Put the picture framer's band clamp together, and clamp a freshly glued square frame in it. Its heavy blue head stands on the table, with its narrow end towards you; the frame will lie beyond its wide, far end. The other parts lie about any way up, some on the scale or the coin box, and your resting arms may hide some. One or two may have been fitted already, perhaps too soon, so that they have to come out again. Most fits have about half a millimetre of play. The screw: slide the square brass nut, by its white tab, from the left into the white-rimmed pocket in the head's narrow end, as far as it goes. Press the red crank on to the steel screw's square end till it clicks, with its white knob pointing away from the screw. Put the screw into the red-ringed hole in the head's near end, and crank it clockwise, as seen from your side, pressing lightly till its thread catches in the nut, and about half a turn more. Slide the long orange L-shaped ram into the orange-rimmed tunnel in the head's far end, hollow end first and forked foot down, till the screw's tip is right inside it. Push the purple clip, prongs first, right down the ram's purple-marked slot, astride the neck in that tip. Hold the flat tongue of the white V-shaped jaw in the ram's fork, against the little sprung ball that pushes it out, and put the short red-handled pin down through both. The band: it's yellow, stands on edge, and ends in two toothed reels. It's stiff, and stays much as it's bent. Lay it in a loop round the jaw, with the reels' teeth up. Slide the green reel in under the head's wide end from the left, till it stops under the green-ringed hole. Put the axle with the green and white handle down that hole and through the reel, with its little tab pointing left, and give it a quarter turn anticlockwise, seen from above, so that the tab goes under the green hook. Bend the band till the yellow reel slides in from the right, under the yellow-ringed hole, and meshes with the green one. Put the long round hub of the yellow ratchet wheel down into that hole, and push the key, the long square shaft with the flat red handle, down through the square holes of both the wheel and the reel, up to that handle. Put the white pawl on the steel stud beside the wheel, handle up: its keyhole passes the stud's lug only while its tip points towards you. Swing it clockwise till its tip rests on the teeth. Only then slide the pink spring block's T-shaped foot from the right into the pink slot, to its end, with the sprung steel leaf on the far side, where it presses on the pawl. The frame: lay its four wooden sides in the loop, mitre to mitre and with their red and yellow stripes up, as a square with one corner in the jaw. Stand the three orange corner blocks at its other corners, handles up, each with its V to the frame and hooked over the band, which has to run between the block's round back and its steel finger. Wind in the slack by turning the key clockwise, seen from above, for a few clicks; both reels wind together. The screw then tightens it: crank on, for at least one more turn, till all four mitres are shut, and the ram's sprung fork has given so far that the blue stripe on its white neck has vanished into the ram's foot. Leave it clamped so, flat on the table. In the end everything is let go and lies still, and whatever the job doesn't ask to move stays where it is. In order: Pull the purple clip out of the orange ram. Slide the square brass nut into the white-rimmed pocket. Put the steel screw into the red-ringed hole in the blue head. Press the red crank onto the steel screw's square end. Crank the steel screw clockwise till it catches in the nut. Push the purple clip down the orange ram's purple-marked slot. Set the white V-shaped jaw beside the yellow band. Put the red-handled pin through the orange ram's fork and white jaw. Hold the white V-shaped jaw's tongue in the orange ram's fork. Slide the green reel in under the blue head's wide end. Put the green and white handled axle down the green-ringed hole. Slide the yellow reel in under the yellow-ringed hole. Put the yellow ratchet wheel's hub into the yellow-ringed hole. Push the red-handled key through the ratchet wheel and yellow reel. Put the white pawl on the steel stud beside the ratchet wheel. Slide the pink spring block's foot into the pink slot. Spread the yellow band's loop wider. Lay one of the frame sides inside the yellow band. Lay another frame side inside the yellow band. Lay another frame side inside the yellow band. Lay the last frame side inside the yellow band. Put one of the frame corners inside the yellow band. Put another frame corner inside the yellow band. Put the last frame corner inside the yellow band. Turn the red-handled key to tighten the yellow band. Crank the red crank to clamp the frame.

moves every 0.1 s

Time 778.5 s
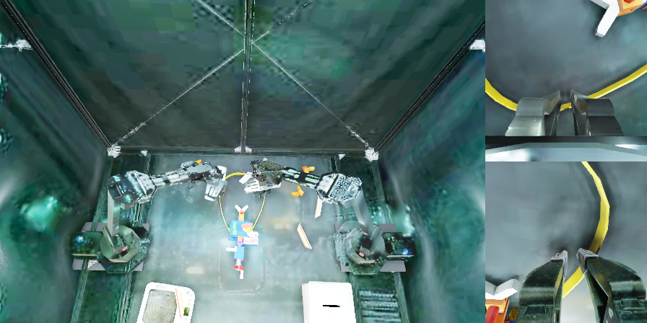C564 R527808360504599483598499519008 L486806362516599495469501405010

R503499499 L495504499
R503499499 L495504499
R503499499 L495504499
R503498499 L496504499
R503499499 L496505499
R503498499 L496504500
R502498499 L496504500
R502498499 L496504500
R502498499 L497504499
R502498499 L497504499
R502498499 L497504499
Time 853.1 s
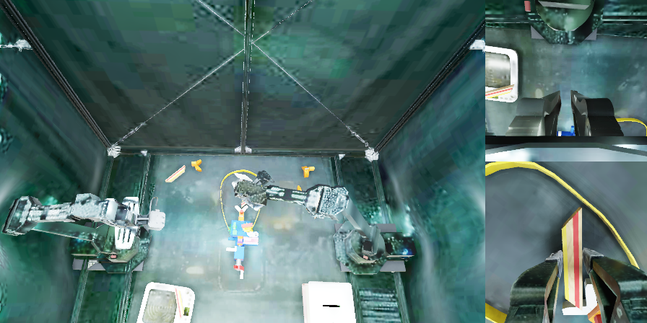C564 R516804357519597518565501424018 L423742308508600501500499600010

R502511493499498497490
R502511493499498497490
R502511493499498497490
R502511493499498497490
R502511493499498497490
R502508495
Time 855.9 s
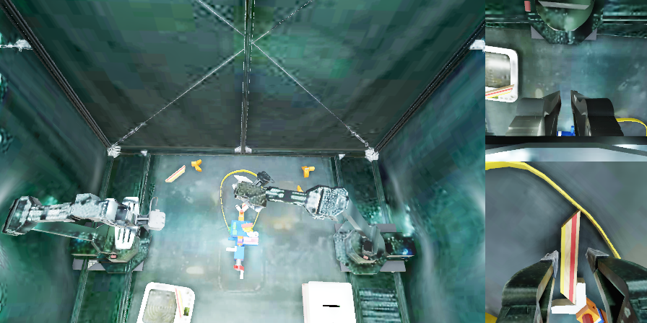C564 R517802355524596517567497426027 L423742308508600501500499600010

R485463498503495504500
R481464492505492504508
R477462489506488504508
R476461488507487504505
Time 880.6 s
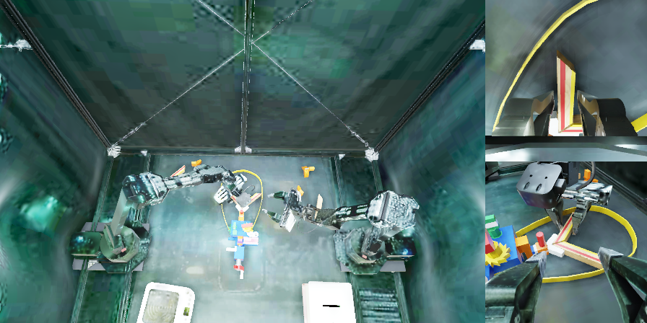C564 R530782344412531537539499592051 L500807356522596483574495567026

R508511502499502497500
R507511501499502497500
R508511502498502497500
R507511501498501497500
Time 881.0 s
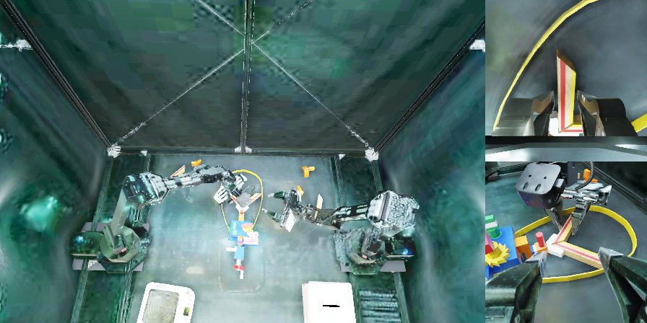C564 R530782344413532537539499592051 L500807356522596483574495567026

R507511501499501497500
R508511501499502497500
R508511502499502497500
R507510502499502497500
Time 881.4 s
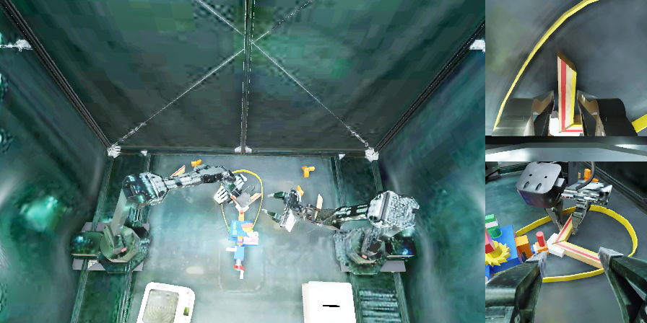C564 R530782344413532537539499592051 L500807356522596483574495567026

R507510501499502497500
R508511501499501497500
R507511501499501497500
R507510501499501497500
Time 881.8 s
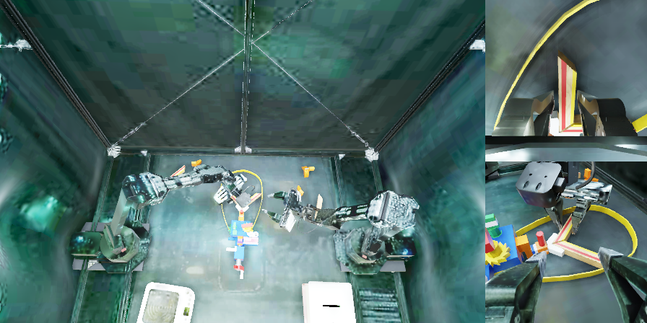C564 R530782344413532537538499592051 L500807356522596483574495567026

R507511501499501497500
R508511502499502497500
R508511501499502497500
R508510502499502497500
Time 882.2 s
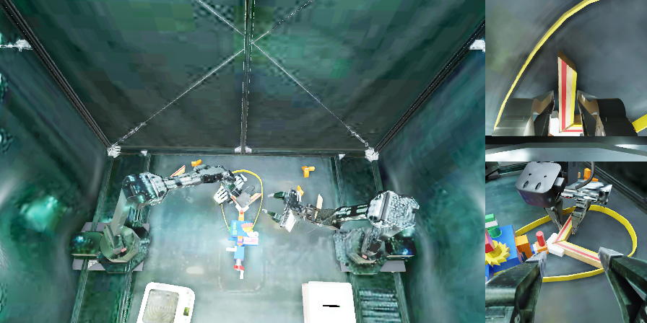C564 R530782344413532537539499592051 L500807356522596483574495567026

R507510501499501498500
R507510501
R507510502499502497500
R508512502498502497500
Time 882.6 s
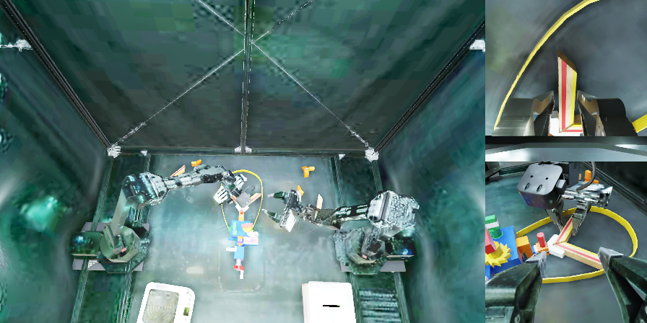C564 R530782344412531537538499592051 L500807356522596483574495567026

R508512502498502497500
R508511502499502497500
R508511501498502497500
R508511502498502497500 L501488500
R507511501499501497500 L500477500
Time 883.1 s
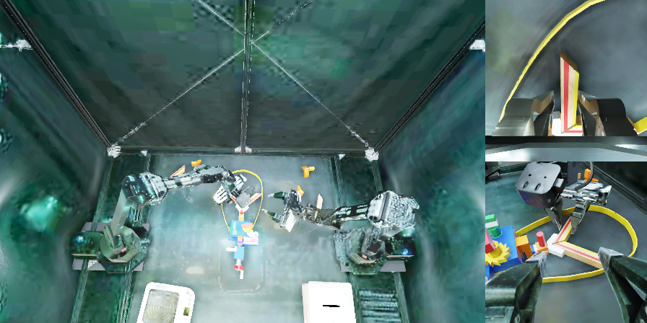C564 R530782344413532537538499592051 L499807356521596483574496567026

R507510502499502497500 L498469506501496499500
R507511501499502497500 L498462512502492497500
R496503506498502497500 L491467520502486496508
R483495510499501497500 L484473526501482496508
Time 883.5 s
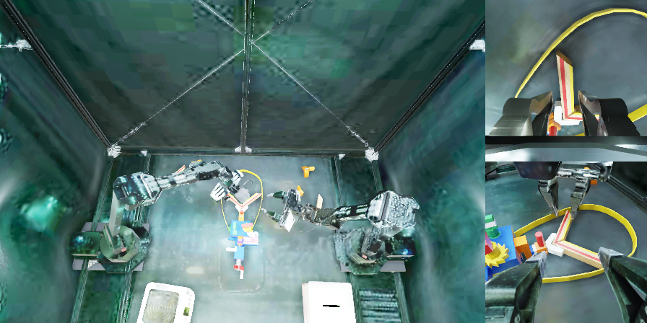C564 R528781345413533537539499592051 L495799358521597484568497574030

R485494510 L486482522501486497505
R481493511 L487487520501487498500
R475492514 L487488517501486498500
R471491515 L485488518501485498500
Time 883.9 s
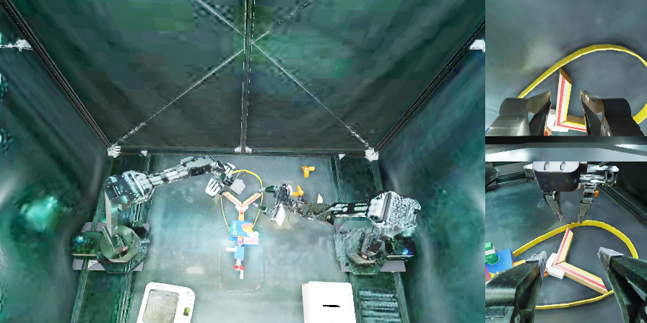C564 R519776349413532537539499592051 L489796363523597488555497584033

R469495516 L483489520502484497505
R467498517 L482490521502484497505
R467500516 L483490519501485497500
R466504517 L482490518501485497500
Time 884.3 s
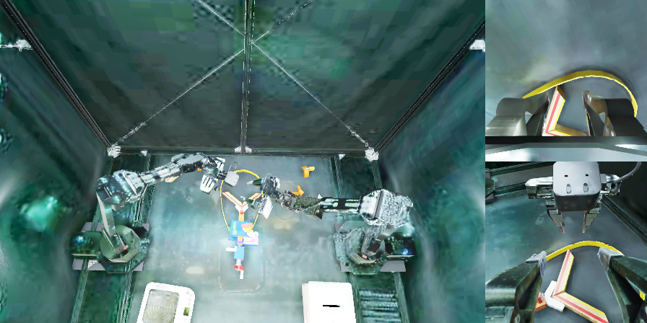C564 R509772354413533537539499592051 L483795368525596492541497591038

R465507517 L481491518501484497500
R466508517 L482491517501484498500
R466512516 L481491517501484498500
R465516516 L481492516502485497500
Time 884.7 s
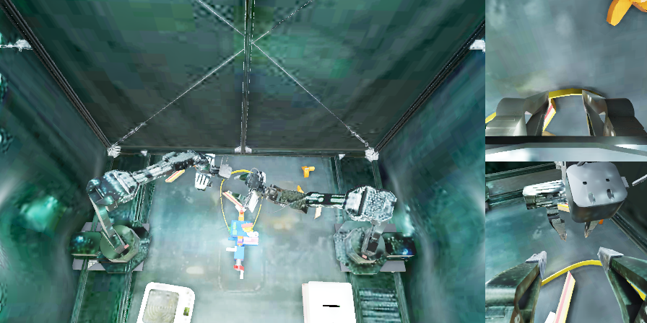C564 R495772360413533537539498592051 L475794372527596497522497598038

R466518517 L481493516502485497500
R466521516 L480493515502485497506
R467524515 L479494515501484498506
R469525514 L480493514501484497500
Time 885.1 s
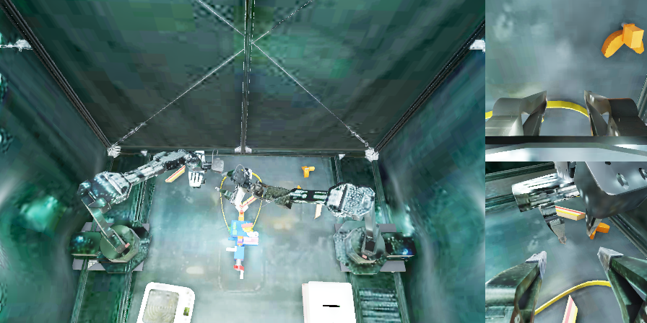C564 R484776365413534537539498592051 L468793375528596502507496600043

R470528513 L479494514501484497500
R470531512 L478494513501484497500
R474531511 L480495512501485497500
R475530510 L476495513502482497500
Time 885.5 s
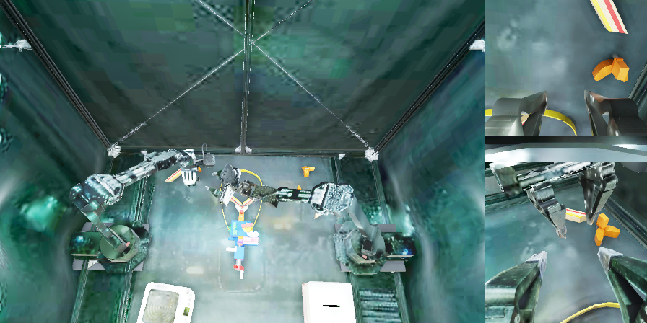C564 R473785369414534537539499592051 L460792378529596506489497599043

R475529510 L472496513502480497500
R485520507 L468496512501478497500
R494512503 L467497512501478496500
R499505501 L467497510501478496500
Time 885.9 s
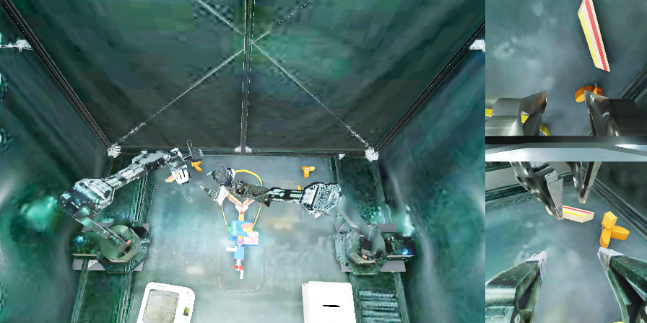C564 R467791372414534537539499592051 L448792380528595514461498592043

R500505501 L470498509501479496500
R501505500 L480498507502485497500
R501505500 L483498506502488498500
R501504500 L484499504501489498500
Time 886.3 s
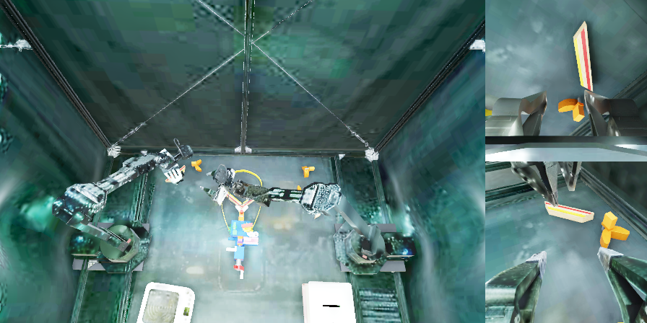C564 R467791372414534537539499592051 L441792381528594519447498585043

R501504500 L484498505501488498500
R501504500 L485499506501489498500
R500504500 L492498506502493498500
R500503500 L493499505502494498500
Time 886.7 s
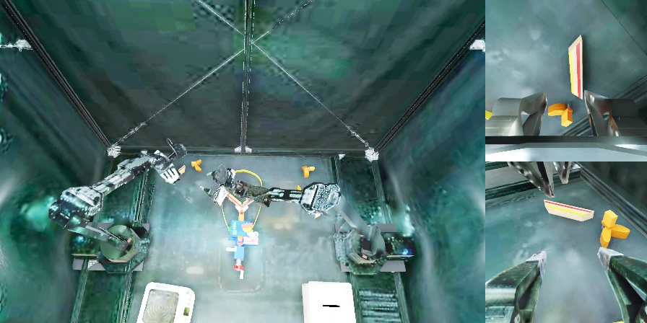C564 R467792372414535537540499592051 L436792381527594523437499578043

L493499504501494499500
L492499505501494499500
L491499505501494499500
L491499505501493498500
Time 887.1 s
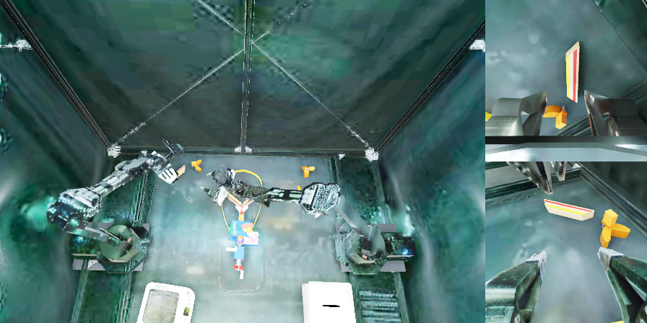C564 R467792372414535537540499592051 L433792381526593524433500574043

L494498505502495498500
L497498505502497499500
L499498505
L500499505
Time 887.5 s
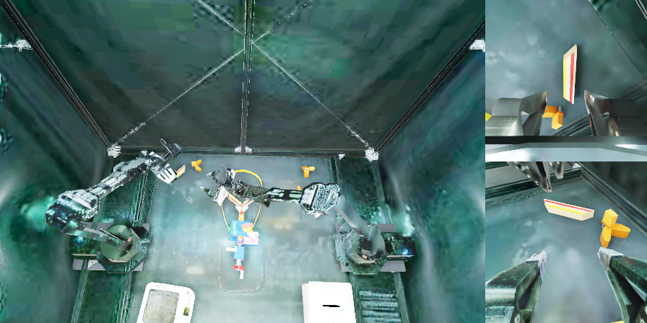C564 R467792372414535537540499592051 L432792381526593525431500572043

L500499505
L500499504
L500499504
L500499504
L501499505
L501499505
L500499504
L500500504
L500499504
L500499504
L500499504
L501499504
L501499504
L501499504
L501499504
L501499504
L501499504
L501499504
L501499504
L501499504
L500500502
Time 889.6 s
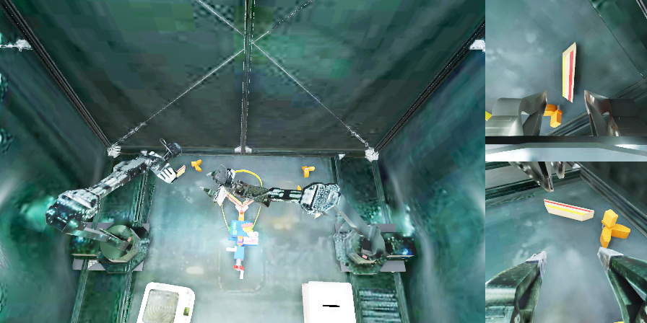C564 R467792372414535537540499592051 L432792382526593526430499572043

hold
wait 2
L501506502
L501513502
L501517502
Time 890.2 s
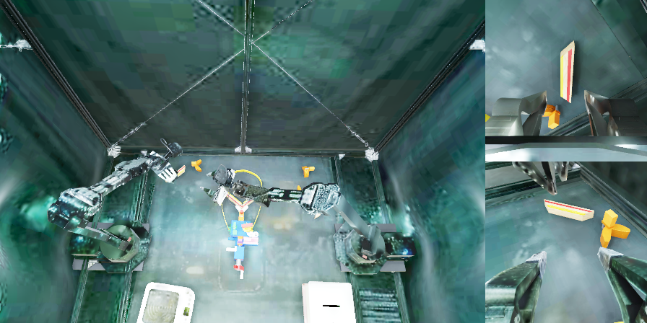C564 R467792372414535537540499592051 L433793383526593527430499571043

L501519501
L501521499
L500522498
L500520497
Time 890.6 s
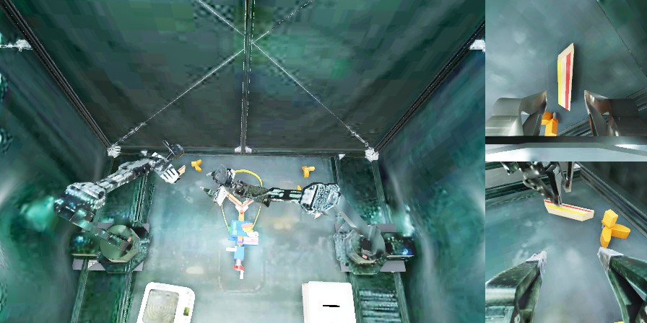C564 R467792372414535537540499592051 L433799385527592528430499571043

L500518496
L500515496
L500511495
L500509495
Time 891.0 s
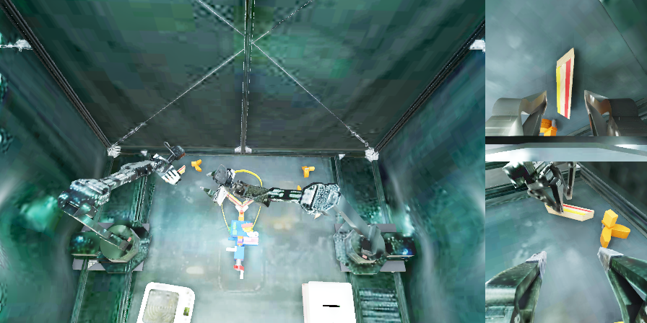C564 R467792372414535537540499592051 L434803385527592528430499571043

L499510495
L499512494
L499512494
L499510494
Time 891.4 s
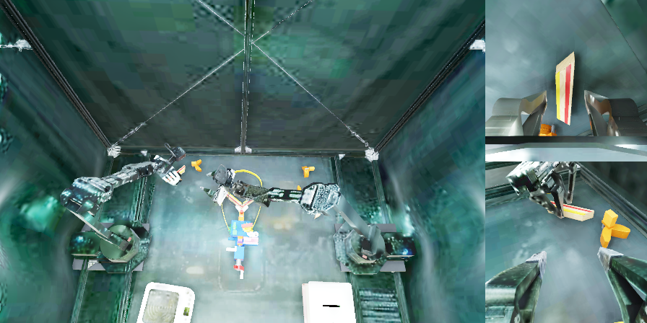C564 R467792372414535537540499592051 L434806385527592528430499571043

L499507494
L499505494
L499503494
L499503494
L499503494
L499503494
L499503494
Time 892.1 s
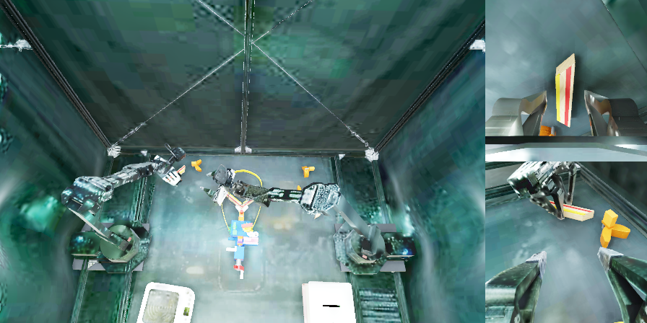C564 R467792372414535537540499592051 L434806385527592528430499571043

L499503494
L499502495
L500501497
hold
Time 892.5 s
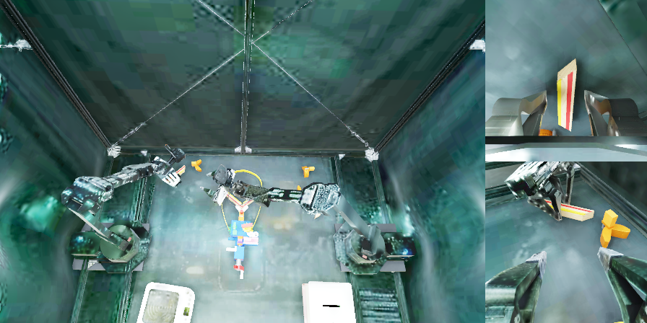C564 R467792372414535537540499592051 L433807384526593527430499571043

hold
hold
L500500499499501500460
L500500499499501500460
L500500499500500500470
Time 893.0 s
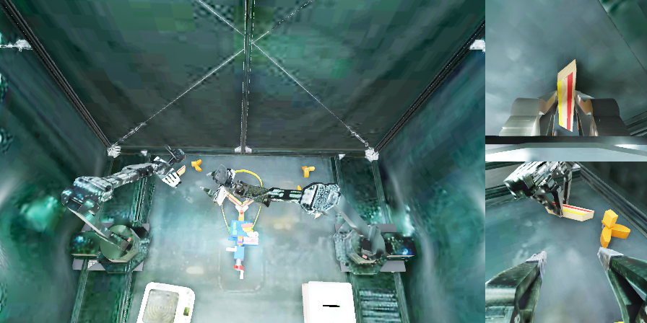C564 R467792372414534537540499592051 L434807384527593526431500572017

L500500500500500500483
L501500500500500500483
L500500500500500500483
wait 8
R514494500 L500489500
R528489502500502500500 L500477500
R538483503500503501500 L501469500500503500490
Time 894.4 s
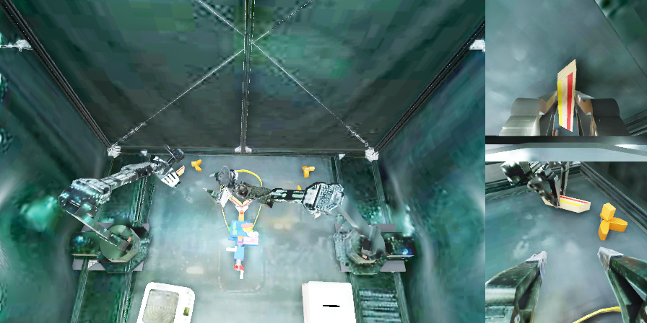C564 R472792371414535537539499592051 L433804382526593524431501572017

R543481505500504502500 L503466503501507500490
R541485504500504501500 L503469503501508500490
R542489501499504501500 L505471503501510500490
R543492498499503501500 L508473502501512500490
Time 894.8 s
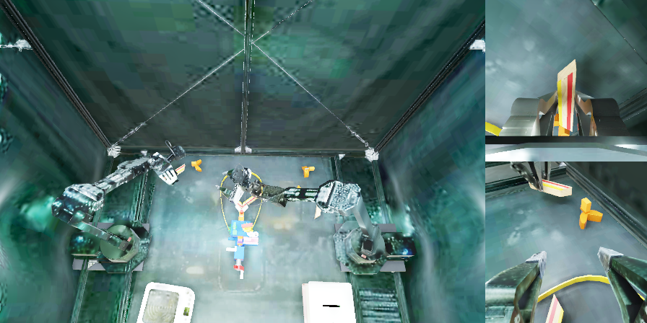C564 R486787371415534541543499590051 L434796381528594520440501580017

R542494498499503501500 L509475502501513500490
R542496498499504500500 L512477502502513500490
R544499496499504500500 L516478502502514500490
R542501494499503500500 L518479502502514499490
